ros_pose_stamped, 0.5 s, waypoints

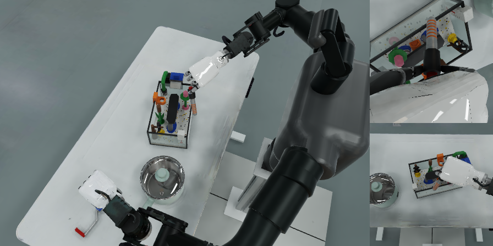R 370 -30 226, 31 31 -90, 14 92 36, 25, tips -30 101 192, -31 160 204, -32 117 142, -51 122 141, -69 129 139. L 474 389 202, 26 -34 -90, 92 -19 34, 28, tips 12 99 199, 12 158 209, 20 115 147, 38 118 146, 56 125 146. Camera 148 525 1002, 21 -46 -86, -91 -41 0
right_pose: {position: {x: 0.3701, y: -0.0296, z: 0.2260}, orientation: {x: 0.096, y: 0.970, z: 0.173, w: 0.144}}
right_gripper: {position: 0.0246}
right_thumb: {thumb_x: -0.0298, thumb_y: 0.1010, thumb_z: 0.1916}
right_index: {index_x: -0.0307, index_y: 0.1603, index_z: 0.2041}
right_middle: {middle_x: -0.0324, middle_y: 0.1173, middle_z: 0.1415}
right_ring: {ring_x: -0.0514, ring_y: 0.1222, ring_z: 0.1411}
right_little: {little_x: -0.0691, little_y: 0.1293, little_z: 0.1390}
left_pose: {position: {x: 0.4744, y: 0.3894, z: 0.2018}, orientation: {x: 0.773, y: 0.596, z: -0.003, w: 0.219}}
left_gripper: {position: 0.0275}
left_thumb: {thumb_x: 0.0116, thumb_y: 0.0989, thumb_z: 0.1993}
left_index: {index_x: 0.0118, index_y: 0.1581, index_z: 0.2087}
left_middle: {middle_x: 0.0201, middle_y: 0.1154, middle_z: 0.1469}
left_ring: {ring_x: 0.0384, ring_y: 0.1179, ring_z: 0.1462}
left_little: {little_x: 0.0564, little_y: 0.1251, little_z: 0.1462}

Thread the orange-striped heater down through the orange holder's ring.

right_pose: {position: {x: 0.3951, y: -0.0340, z: 0.2430}, orientation: {x: 0.054, y: 0.965, z: 0.151, w: 0.205}}
right_gripper: {position: 0.0000}
right_thumb: {thumb_x: -0.0298, thumb_y: 0.1009, thumb_z: 0.1916}
right_index: {index_x: -0.0307, index_y: 0.1601, index_z: 0.2041}
left_pose: {position: {x: 0.4743, y: 0.3895, z: 0.2017}, orientation: {x: 0.772, y: 0.596, z: -0.002, w: 0.220}}
left_gripper: {position: 0.0323}
left_thumb: {thumb_x: 0.0116, thumb_y: 0.0990, thumb_z: 0.1993}
left_index: {index_x: 0.0118, index_y: 0.1575, index_z: 0.2086}
left_little: {little_x: 0.0564, little_y: 0.1251, little_z: 0.1461}
